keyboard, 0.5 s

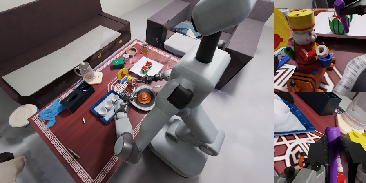R -8 868 705, -98 19 -4, -13 -49 86, 15. L -58 897 627, 22 14 97, 97 2 -22, 96. Camera 1035, 0 83 56, 100 0 0

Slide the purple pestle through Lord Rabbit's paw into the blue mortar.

R> a34 r4 s14 e1 j4 x15 L> d2 f13 s4 i1 q1 l1
